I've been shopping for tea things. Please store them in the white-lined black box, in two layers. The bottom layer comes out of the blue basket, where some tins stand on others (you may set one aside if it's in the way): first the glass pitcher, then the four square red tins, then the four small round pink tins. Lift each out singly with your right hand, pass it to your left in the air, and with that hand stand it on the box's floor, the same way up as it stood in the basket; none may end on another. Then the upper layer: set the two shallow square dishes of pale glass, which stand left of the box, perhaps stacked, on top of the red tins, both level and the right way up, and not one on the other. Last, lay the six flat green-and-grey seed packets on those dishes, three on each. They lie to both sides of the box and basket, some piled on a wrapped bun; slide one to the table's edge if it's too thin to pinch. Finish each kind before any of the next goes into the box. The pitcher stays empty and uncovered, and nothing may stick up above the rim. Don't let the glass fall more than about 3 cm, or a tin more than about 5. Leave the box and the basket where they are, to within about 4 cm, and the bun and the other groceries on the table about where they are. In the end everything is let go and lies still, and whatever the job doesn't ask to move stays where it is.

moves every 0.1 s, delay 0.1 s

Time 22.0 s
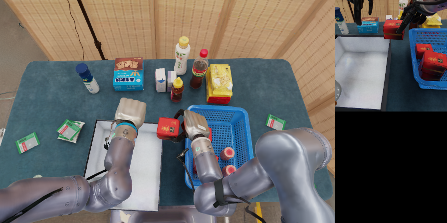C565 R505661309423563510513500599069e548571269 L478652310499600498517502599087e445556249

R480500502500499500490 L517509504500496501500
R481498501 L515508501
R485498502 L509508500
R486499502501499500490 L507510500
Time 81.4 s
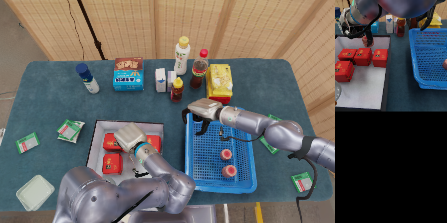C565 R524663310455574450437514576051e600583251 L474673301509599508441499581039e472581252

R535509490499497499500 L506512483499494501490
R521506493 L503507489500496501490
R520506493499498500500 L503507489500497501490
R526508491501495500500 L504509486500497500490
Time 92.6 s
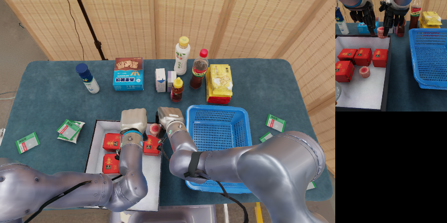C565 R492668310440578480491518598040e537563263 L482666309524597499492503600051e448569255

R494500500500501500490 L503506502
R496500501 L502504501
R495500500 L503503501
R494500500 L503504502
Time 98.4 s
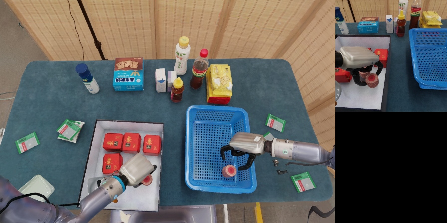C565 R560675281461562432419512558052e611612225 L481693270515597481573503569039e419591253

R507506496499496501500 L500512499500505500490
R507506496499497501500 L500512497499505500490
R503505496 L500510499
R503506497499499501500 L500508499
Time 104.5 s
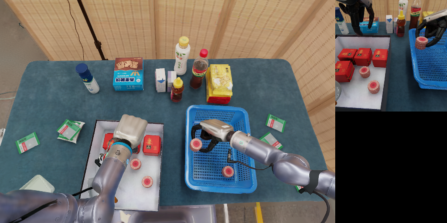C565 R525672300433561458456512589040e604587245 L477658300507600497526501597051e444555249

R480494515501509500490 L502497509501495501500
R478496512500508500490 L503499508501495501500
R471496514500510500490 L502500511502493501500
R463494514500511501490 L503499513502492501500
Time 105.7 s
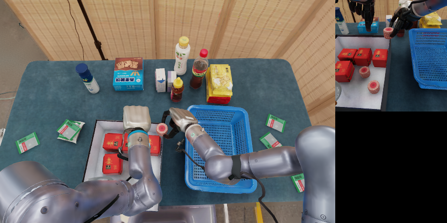C565 R497669312423561481485511598039e566578269 L479661310500600503495497600051e464564250

R486498502501502500490 L507510502502495501500
R486497501 L507511500501496501500
R489498501 L505508500
R492498502 L504507500
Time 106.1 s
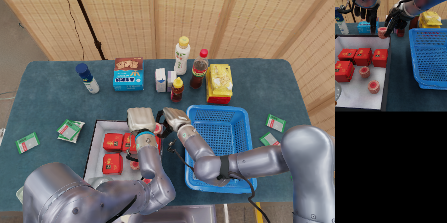C565 R492669312423562482486511598039e561578270 L481665311499600505490495599051e469568250

R492498500 L504506500
R493498500 L503505500
R493498501 L503505501
R493498501 L504505501
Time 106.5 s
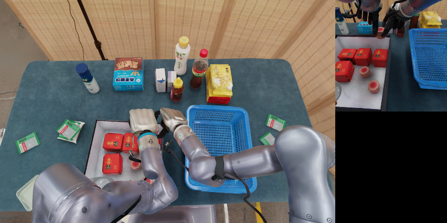C565 R490669312423562482486511598039e559579271 L483667311499600505490495599051e470571250

R494498501 L503505500
R496498501 L502503500
R498498501
R499498501
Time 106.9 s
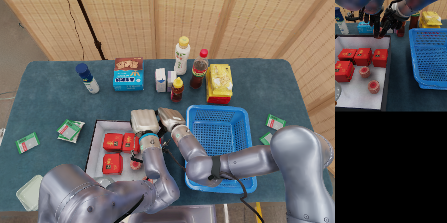C565 R488669311423562482486511598039e557579271 L483668311499600505490495599051e471572250

R500498501
R499498501
R499498501
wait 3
L500500500500500500460
L500500500500500500460
L500499500500500500466
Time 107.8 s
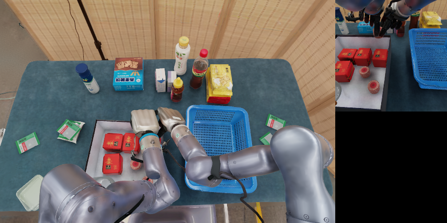C565 R488669312423561483486510599039e557579271 L484668311499600505489495599039e471572250

L500500500500500500466
L500500500500500500466
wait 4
R500500500500501500523
R500500500500501500523
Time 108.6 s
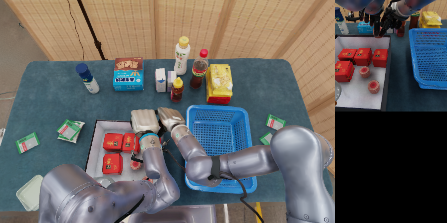C565 R488669312423562483487510599039e557579271 L484668311499600505490495599039e471572250

R500500500499500501519
R500502499499500500506
hold
hold
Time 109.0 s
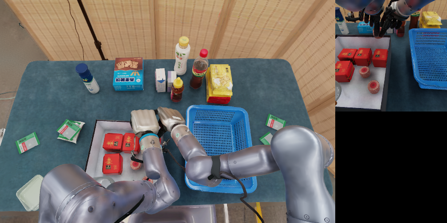C565 R488668312423561483487511599051e557579271 L483668311499600505489495599039e471572250

hold
R509496501 L494499500
R517492502 L488499499
R527488502500495499500 L478500497500505500490
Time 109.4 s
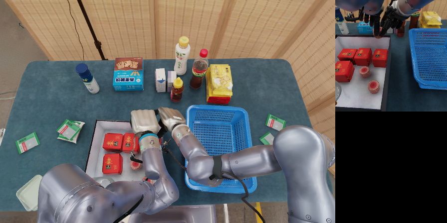C565 R491667312423561483487511599051e562577269 L482668311499600505490495599039e469571251

R533488500501489498500 L475501494500510500490
R538492497501487498500 L477502491499511502490
R538496492500487498500 L483503490499510502490
R531498491500489498500 L489503492500508501490
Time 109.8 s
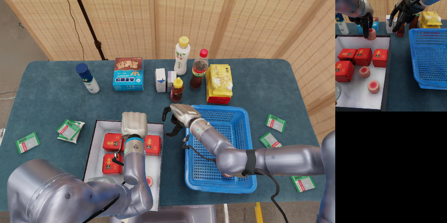C565 R504663311428563470470511595051e577572264 L475669308500600505505495600039e462569252

R530499489501490498500 L490504491500507501490
R532500487501489498500 L493504489500508500490
R534501488500490498500 L493504489500508500490
R534503487500490498500 L495505488500508501490
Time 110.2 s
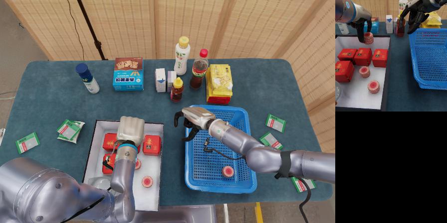C565 R516663306435564460456511589051e593574255 L473671303501600504517496598039e458570254

R535505485501490497500 L498506487501509501490
R534506485501491497500 L499508487500508501490
R532507485500491498500 L500510486500508501490
R533508484500491499500 L501509486500509500490
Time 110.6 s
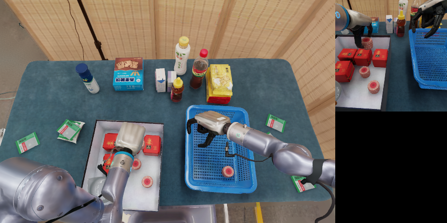C565 R527664301443567453445511583051e606583243 L474673299501600505528495596039e456572255

R531507483499492499500 L502510485500508500490
R529508482499492500500 L502511486500508501490
R528509482499491500500 L504512486500509501490
R526509482498492500500 L504512486500508501490
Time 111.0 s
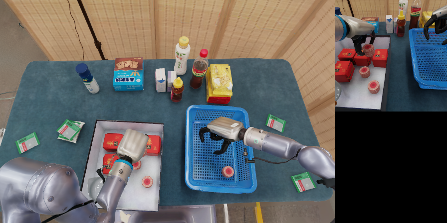C565 R542669293454569445433513573051e613600229 L476678292501600505542495591039e455578257

R525509482499491500500 L504513487500508500490
R526512482499490500500 L505515487500509500490e494517503
R524512483499491500500 L504514489500508501490
R522513483499490499500 L505517489500509500490
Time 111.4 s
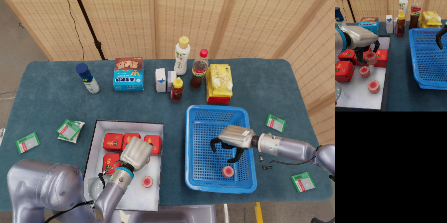C565 R553674287463570439423514562051e613606225 L479683287502600504553495585039e454585258

R522516484499488499500 L505520489500511500490
R513510490499492500500 L502515492499507500490
R507509492499493500500 L502515495500507500490
R509512493501491499500 L502518496501509501490
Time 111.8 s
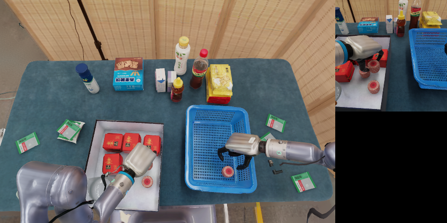C565 R560678282472571435416515552051e612609226 L481689284503600504562495578039e453591258

R507511494500494499500 L500515495500506501490
R503510495499495500500 L499512497499504500490
R503511497500494499500 L499513499500505500490
R502509497500494499500 L498512499500504501490
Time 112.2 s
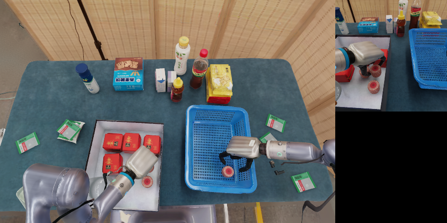C565 R563684280480571433411516543051e610611230 L481695283503600504570495571039e453596258

R501508498500495499500 L499510500
R501508498499496500500 L499508501
R500508499499496500500 L499508500
R499505499 L499506500
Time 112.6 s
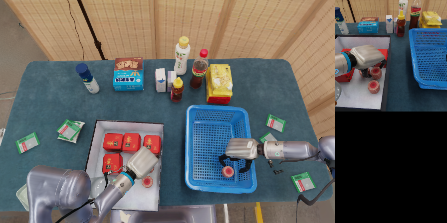C565 R563687280485571431409517538051e608613233 L482699283503600504571495570039e452599257

R499505499 L499506501
R500506500 L498506502
R500506500 L498506501
R500503500 L498503500
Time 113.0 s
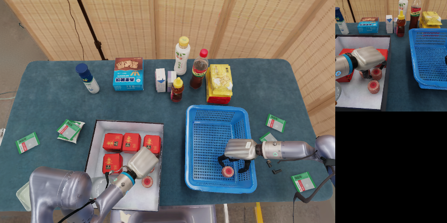C565 R563689280485571431409517537051e607614234 L482701283503600504571495570039e452600257

hold
hold
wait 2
R500509500500500500506 L499501500500500500520
R500517500501500500506 L500500500500500500520
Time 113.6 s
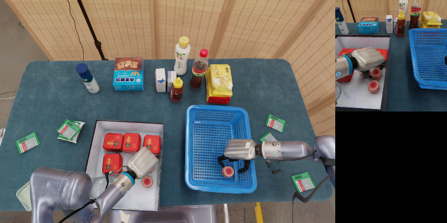C565 R563690280486571432409517537052e606615235 L481701283503600504571496570039e452600257

R499519500500500500505 L500491500500500500518
R499517500 L500482500500500500506
R499514500 L501475501
R499511499 L501475501
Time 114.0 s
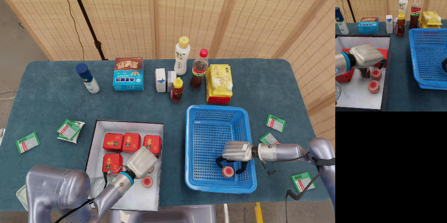C565 R563697280486572432409517537053e604618236 L481697283503600503571496571048e452597257

R499506500 L501481501
R499505500 L501484500
R500505500 L501486499
R500504500 L501488500
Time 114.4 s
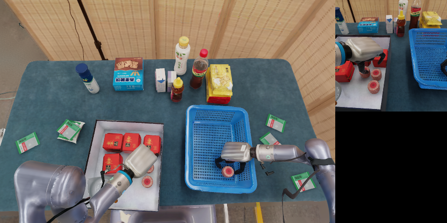C565 R563700280486572432409517537053e602620237 L481688283503600504571496570048e453589258

R500503500 L501491500
L501492500
L501492500
L501492500
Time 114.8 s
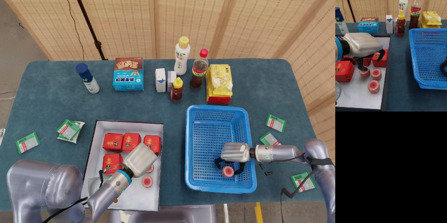C565 R563701280485571432409517537053e602621237 L481685283503600504571496570048e453586258

L501492499
L500494499
L500497500
hold
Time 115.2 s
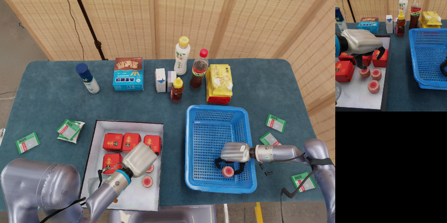C565 R563701280486571432409517537053e602621237 L481683283503600504571495570048e453583258

hold
hold
R500500500500500500460 L500491501499496500507
R500500500500500500460 L500483502499491499507
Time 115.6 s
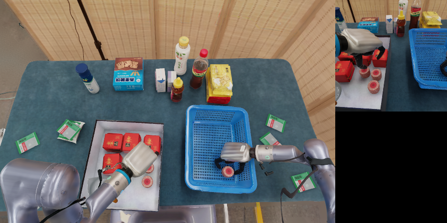C565 R563701280486571432409517537041e602620237 L481682283502600503569496572049e453581257

R500494500500500500464 L500477504499490498505
R499487500500500500464 L499477506499490498500
R497475503500506500464 L498477509499489498500
R494467505501513500490 L498478509499489498500
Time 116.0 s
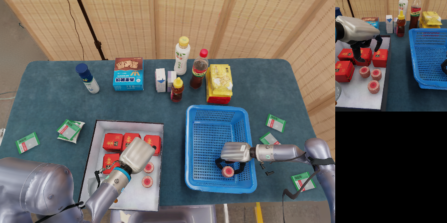C565 R562697280485571431409518538041e604618236 L480674285505600502559495581051e454574256

R490467510502514500490 L498482510499490499500
R485471513501513499490 L498486509499492499500
R482473514501512499490 L499487508499493499500
R480477514502511500490 L499488509499493499500
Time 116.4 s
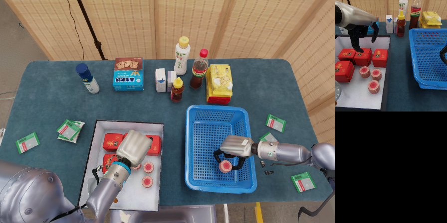C565 R555683284471570435419518556041e611610228 L479666290506600502546496589051e455564253

R478480515502511500490 L499489509499493499500
R475480516501511499490 L499489510499493499500
R486488511501506499490 L500493506500496499500
R484489512502505499490 L501494507500496499500
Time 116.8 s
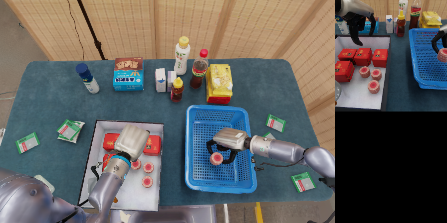C565 R546676289462571441428517567041e613602229 L478662293507600502538496592051e455559250

R476488514500508500490 L499493509499494499500
R469484518502508500490 L500491511499493498500
R483490512502505499490 L500494507500496499500
R483492511502504498490 L500496507500496499500
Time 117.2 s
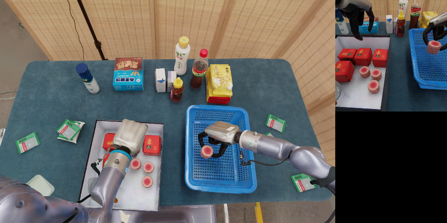C565 R537672294456571445435517574041e610592237 L477660296508600501530496595051e456556248

R475491514501508499490 L500496509499494499500
R468487518503507499490 L500494511499493499500
R483491513503504499490 L502496506500496499500
R481491513503505499490 L502497506500495499500
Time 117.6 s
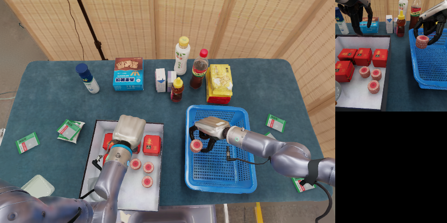C565 R528669298451571449443518580041e600577249 L477658299509600501523497597051e457554247

R473493514500509500490 L501498508499494499500
R465488518501509500490 L502497510499493499500e502498498
R479492512501506501490 L502498505499496499500
R478496508500506501490 L503500506499495498500
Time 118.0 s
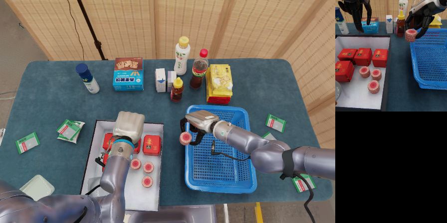C565 R517666304446572456452517586041e581565259 L477657303510599501515497599051e459553246

R472498512500510500490 L502502508499493499500
R465494513501510501490 L503501508499493499500
R466497512500511501490 L506504507499492498500
R468500511500511500490 L506507508499491498500
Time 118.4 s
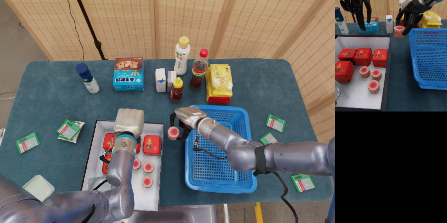C565 R506666308440571464466518592041e565562264 L477657307512599502503498600051e461554245

R478499507501507500490 L506506505499495499500
R482501505501507500490 L507508504498494499500
R483504506500509500490 L507511504498491498500
R484501503500505500490 L508510502499494498500
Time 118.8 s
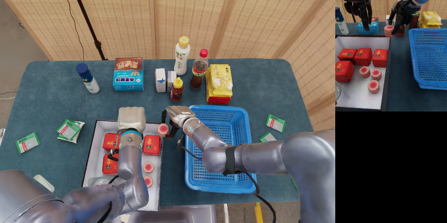C565 R497667310436571471476518595041e551562265 L479660309514599502492500600051e466557246

R488502503501505500490 L507511501499496499500
R490503503501507500490 L507511501499496500500
R489503501500506501490 L507510500500497500500
R491501501500504501490 L506508500
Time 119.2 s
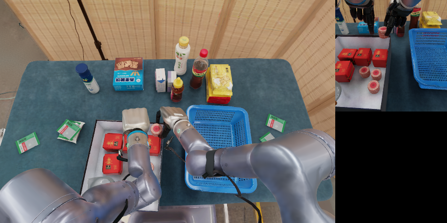C565 R493668310435572475483518597041e542563264 L481664310514599502487500599051e470561246

R493500501 L505508500
R492500500 L505507500
R495499501 L503505500
R494498501 L503505500
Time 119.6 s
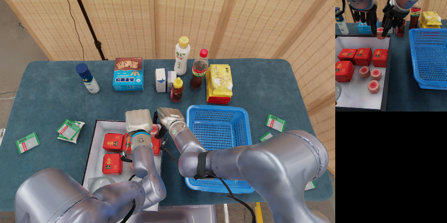C565 R490669310434571476485518597041e539563264 L483667310514599502487500599051e472564246

R493498501 L504506500
R493499500 L503506499
R496499500 L501503499
R499499501
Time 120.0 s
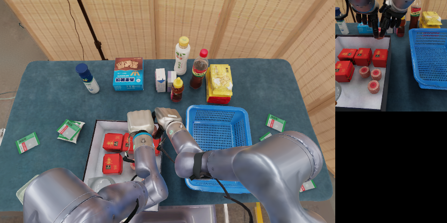C565 R488669310434571477485518597040e538563264 L484668310514599502487500599051e472565247

R499498501
R499498501
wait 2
L500501500499499500460
L500501500499499500460
L501500500500500499466
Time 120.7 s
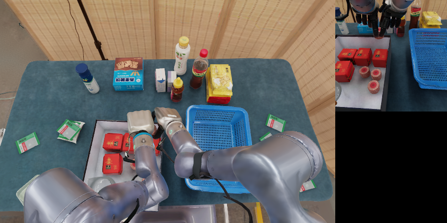C565 R488669310434571477485517597040e538563264 L484668310514599502486500599039e472565247

L501501500500500500466
L500500500500500500466
hold
hold
